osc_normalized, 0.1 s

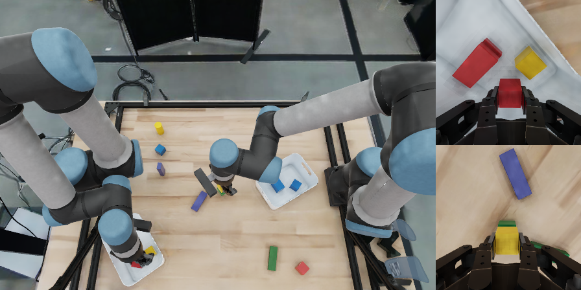R -5 3 67, 0 0 -100, 83 56 0, 28. L -252 283 51, -23 4 -97, -19 -98 0, 28. Camera -309 15 1029, 43 0 -90, -1 -100 -1

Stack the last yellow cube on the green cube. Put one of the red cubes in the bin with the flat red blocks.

[0.002, 0.000, 0.001, 0.001, 0.000, 0.005, -0.18, 0.000, 0.000, 0.000, 0.000, 0.000, 0.000, -0.04]
